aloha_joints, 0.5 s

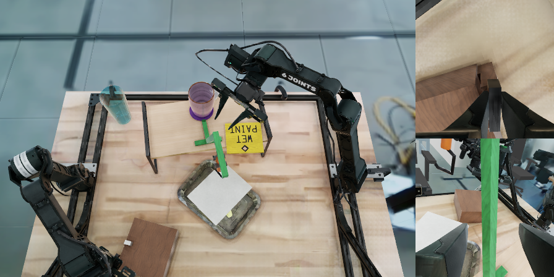R joints -34 120 114 -78 -73 -100, 108 -30 296, -76 59 -28, 52 81 28, 44. L joints -60 102 70 -59 2 62, -262 304 87, 1 1 -100, 51 86 1, 10. Camera -312 4 1072, 43 1 -91, 1 -100 -1
[-1.042, 1.780, 1.220, -1.037, 0.027, 1.087, 0.12, -0.596, 2.088, 1.991, -1.365, -1.276, -1.738, 0.54]

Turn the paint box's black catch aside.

[-1.038, 1.779, 1.217, -1.034, 0.026, 0.794, 0.35, -0.596, 2.088, 1.991, -1.365, -1.276, -1.738, 0.56]
